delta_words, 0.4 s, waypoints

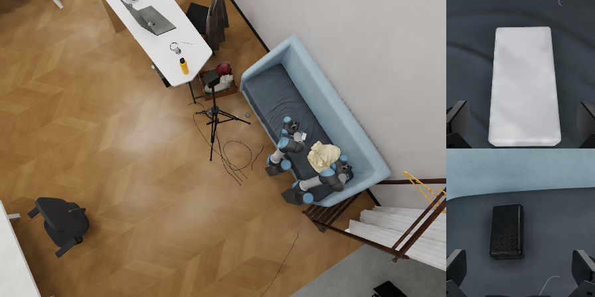R 1390 2491 161, 36 80 -48, -84 6 -54, 85. L 872 2478 658, 59 78 -22, -36 0 -93, 85. Camera 3077, 0 98 18, 100 0 0

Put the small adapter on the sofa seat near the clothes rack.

done
